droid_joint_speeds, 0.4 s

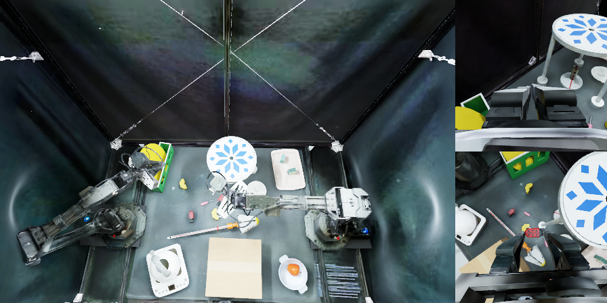R joints -3 5 1 -19 56 39, 76 12 227, 30 45 -84, 82 -57 -1, 40. L joints 42 -52 53 7 25 -8, 204 262 270, 62 -63 -46, -71 -70 1, 0. Camera -204 -2 1250, 43 0 -90, 1 -100 1

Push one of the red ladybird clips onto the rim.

[-0.02, 0.37, -0.62, -0.05, 0.29, 0.10, 1.00, 0.00, 0.00, 0.00, 0.00, 0.00, 0.00, 1.00]
